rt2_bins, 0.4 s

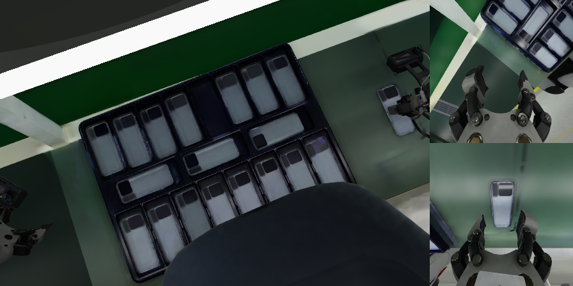R 290 -509 50, 21 0 -98, 0 -100 0, 69. L 334 341 205, 32 -38 -87, -77 -64 -1, 68. Camera 193 19 1003, 18 -7 -98, -37 -93 0

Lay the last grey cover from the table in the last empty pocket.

0 128 126 121 128 128 128 107 128 128 128 128 128 128 111
